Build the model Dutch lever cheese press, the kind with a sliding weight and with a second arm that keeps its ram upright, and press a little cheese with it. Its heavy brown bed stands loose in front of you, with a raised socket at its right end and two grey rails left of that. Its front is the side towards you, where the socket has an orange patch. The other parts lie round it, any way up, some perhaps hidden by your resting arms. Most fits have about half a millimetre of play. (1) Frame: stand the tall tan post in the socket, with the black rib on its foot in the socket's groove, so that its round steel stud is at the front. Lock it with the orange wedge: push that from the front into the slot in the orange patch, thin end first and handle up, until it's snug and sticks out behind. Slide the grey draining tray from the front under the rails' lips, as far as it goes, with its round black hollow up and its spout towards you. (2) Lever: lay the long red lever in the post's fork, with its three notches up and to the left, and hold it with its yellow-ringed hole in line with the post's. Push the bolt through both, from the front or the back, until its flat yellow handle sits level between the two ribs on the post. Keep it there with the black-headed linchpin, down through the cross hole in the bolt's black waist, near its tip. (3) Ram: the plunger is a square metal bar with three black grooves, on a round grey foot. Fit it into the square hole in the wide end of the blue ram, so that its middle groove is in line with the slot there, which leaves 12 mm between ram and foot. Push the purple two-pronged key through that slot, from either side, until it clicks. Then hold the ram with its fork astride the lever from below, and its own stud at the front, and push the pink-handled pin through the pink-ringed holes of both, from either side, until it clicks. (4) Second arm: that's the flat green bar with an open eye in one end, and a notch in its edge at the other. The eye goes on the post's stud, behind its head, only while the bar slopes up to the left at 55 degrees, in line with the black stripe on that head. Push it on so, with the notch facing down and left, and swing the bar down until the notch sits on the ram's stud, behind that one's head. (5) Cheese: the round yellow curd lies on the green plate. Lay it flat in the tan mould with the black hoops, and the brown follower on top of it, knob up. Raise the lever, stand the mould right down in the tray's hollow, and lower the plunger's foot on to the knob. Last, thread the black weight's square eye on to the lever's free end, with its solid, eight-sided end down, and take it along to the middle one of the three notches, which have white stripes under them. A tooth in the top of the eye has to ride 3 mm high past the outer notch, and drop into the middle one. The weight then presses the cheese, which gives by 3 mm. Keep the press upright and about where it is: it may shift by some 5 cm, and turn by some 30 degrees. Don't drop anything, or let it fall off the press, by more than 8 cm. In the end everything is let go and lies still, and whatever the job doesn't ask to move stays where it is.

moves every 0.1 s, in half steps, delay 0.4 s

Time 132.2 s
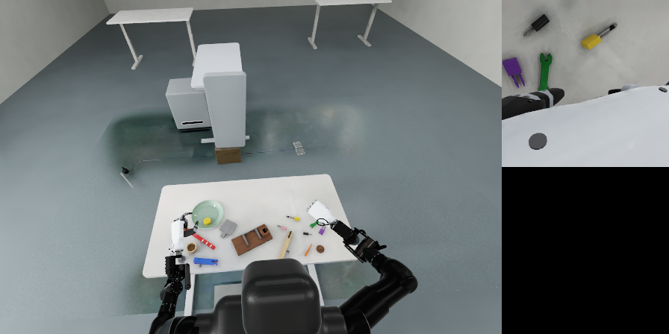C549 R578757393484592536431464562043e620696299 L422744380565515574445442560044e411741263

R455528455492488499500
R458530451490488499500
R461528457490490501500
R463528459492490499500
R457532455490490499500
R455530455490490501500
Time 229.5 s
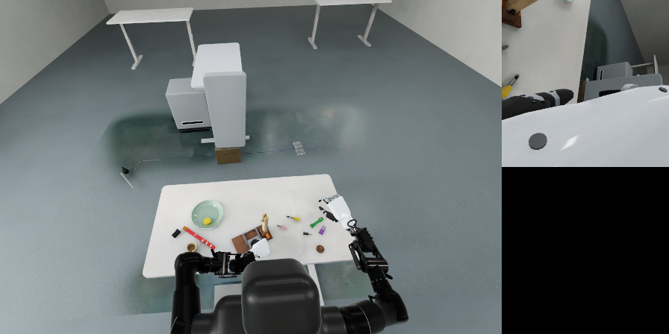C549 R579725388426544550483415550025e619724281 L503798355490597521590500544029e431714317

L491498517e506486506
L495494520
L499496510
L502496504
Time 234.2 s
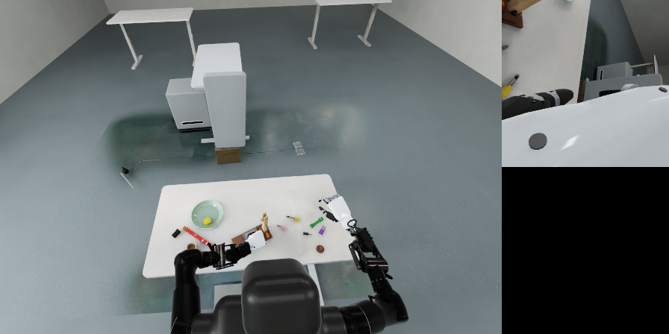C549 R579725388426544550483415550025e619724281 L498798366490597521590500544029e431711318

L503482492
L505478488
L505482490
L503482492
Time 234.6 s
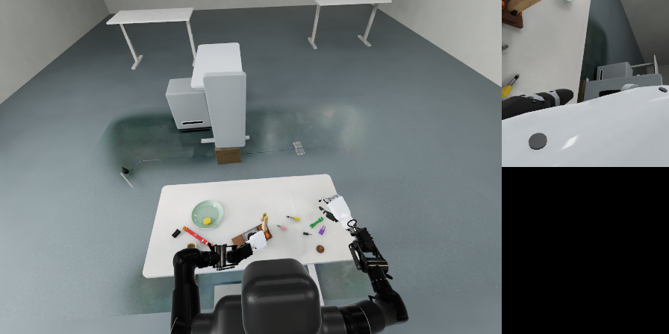C549 R579725388426544550483415550025e619724281 L500794363489597522590500544029e431709318

L503476492
L505476492
L502476494
L502474494
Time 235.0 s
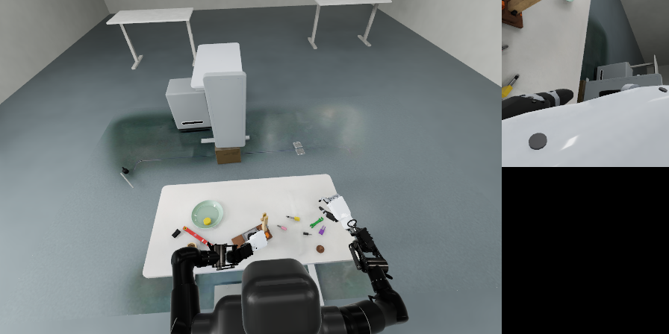C549 R579725388426544550483415550025e619724281 L500791362489597522590500545029e429707319

L500476496
L500488496
hold
L500502496
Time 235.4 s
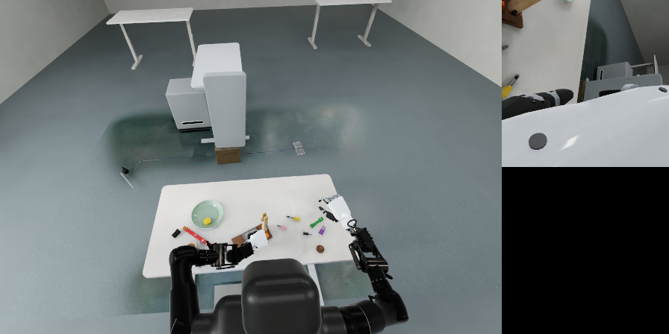C549 R579725388426544550483415550025e619724281 L501786361489597521590500545029e428704319

L500502496
L500502496
L502502496
L502500496
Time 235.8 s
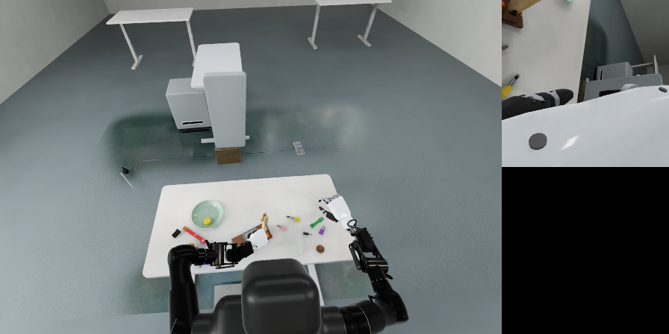C549 R579725388426544550483415550025e619724281 L501783361489597522590500545029e427702319

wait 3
L500502500500498500500e500502500
L500502498496496498500e500504500
L503504492492494495500e498506498
L503508490490492493500e498508498
L501512488489488491500e496512496
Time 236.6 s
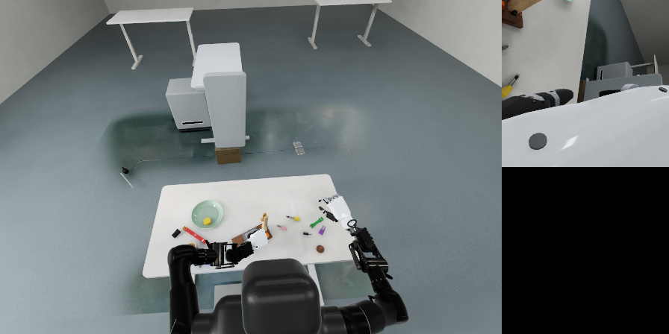C549 R579725388426544550483415550025e619724281 L501783361490597521590500544029e427702319

L503510486485484489500e496514496
L503512482481482489500e494516494
L505514480479482486500e494518494
L506516478475478484500e493520491
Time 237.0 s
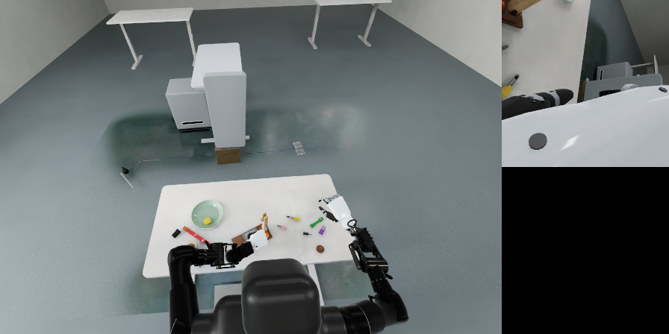C549 R579725388426544550483415550025e619724281 L502784359493599515587499549029e427704319

L508514477473476482500e493522489
L508516475471474482500e493524489
L508516473467472480500e491524487
L510512471465470479500e491526485
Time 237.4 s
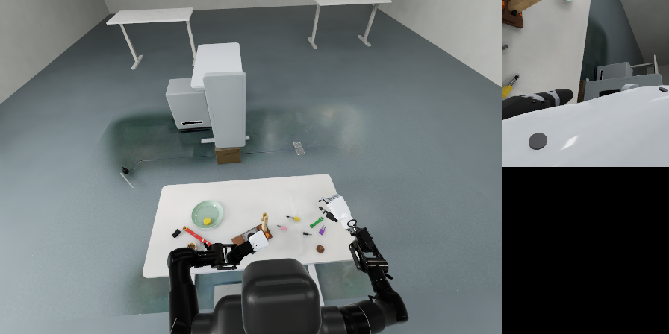C549 R579725388426544550483415550025e619724281 L504786355502600500580499560029e426707318

L512510471464468477500e491528485
L514510469462468477500e491528483
L514508471460466477500e491530481
L514504471456464475500e490530479
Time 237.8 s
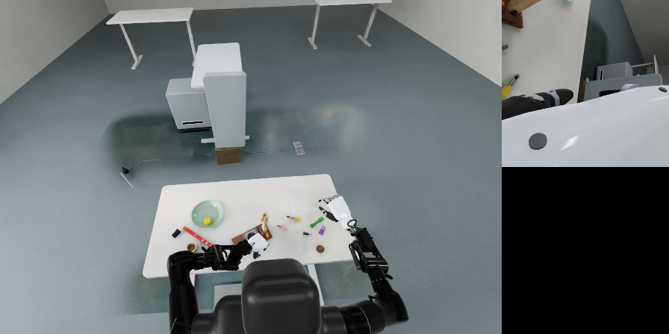C549 R579725388426544550483415550025e619724281 L507788349519596479567503574029e425711315

L514502473454462474500e490532477
L514500477454462474500e490532475
L514498479454462473500e490530475
L513494483452460472500e490530473
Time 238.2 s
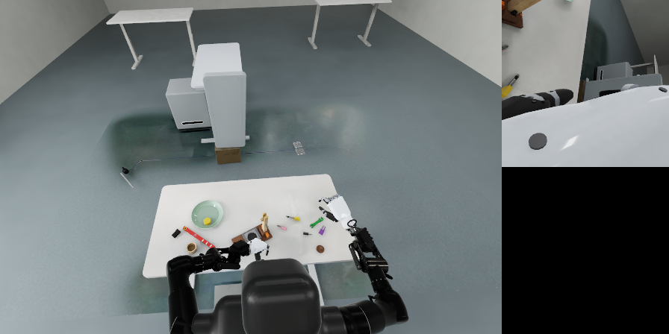C549 R579725388426544550483415550025e619724281 L512788342543581460549516585029e423717312

L511490487450460472500e490530471
L509488491448460470500e490530469
L504486496448458470500e488530467
L500486500448458470500e491530465
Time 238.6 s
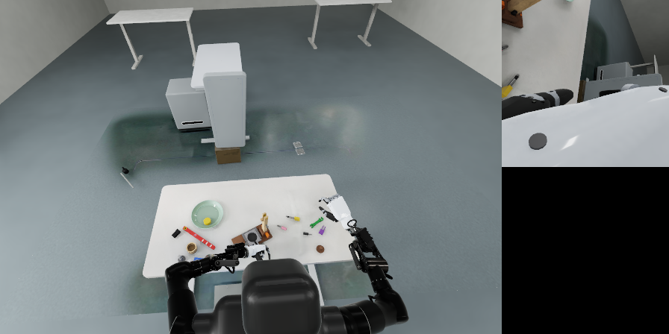C549 R579725388426544550483415550025e619724281 L516785338570553452530538587029e421723307

L496486504446460470500e491528465
L491486509446460470500e493526463
L487486515446460468500e493526463
L483486519446460466500e493524461
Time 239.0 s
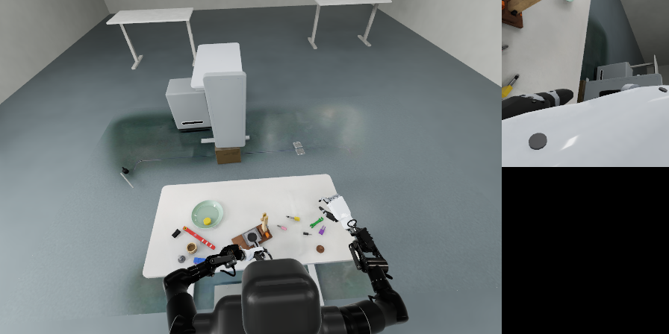C549 R579725388426544550483415550025e619724281 L519779338592516464518564575029e419729301

L474488522448460466500e493522461
L468490524448462466500e493522459
L462494529450462466500e495520460
L458498529450464466500e495518460
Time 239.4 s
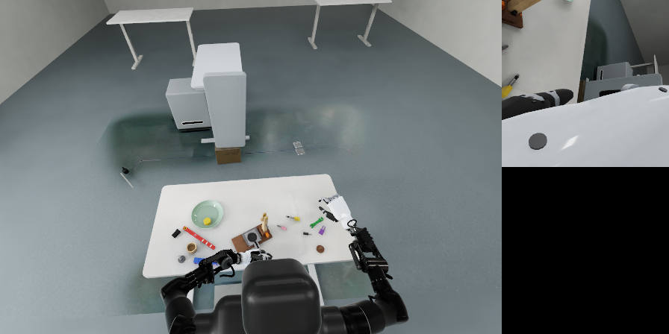C549 R579725388426544550483415550025e619724281 L517773343598482493519585550029e417734294

L450500528453464464500e495516460
L444502530455464465500e493514459
L440506530457464465500e495512460
L436508527458466465500e495512460
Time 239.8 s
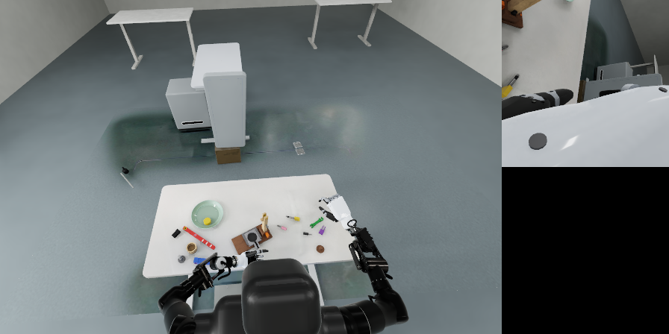C549 R579725388426544550483415550025e619724281 L510769350587461531533592524029e416738286

L432510525460466465500e497510460
L428514523464466465500e497508462
L426516519466468465500e497506462
L423518516468468466500e497506464
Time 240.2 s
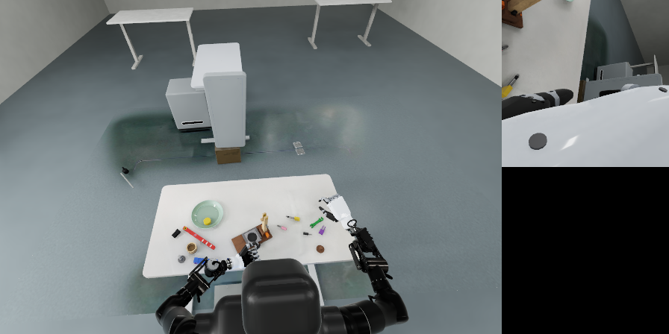C549 R579725388426544550483415550025e619724281 L498768358561456565554584506029e415741279

L423520512472470468500e497504464
L423520508474472470500e499504466
L425520504476472470500e498502468
L428522501478474472500e498502470
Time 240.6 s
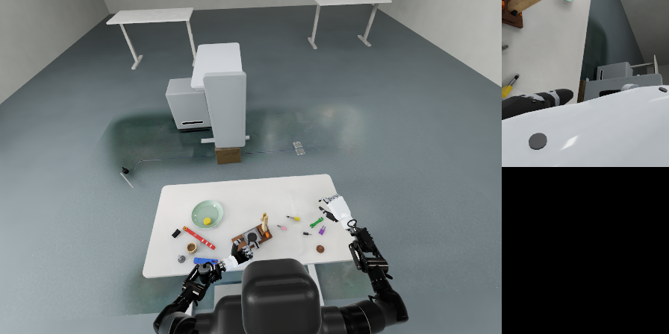C549 R579725388426544550483415550025e619724281 L482770364531463588574567503029e415743271

L430522499480474474500e498500472
L434520497484476477500e498500474
L438518495486478479500e500500476
L442518494488480479500e500500478
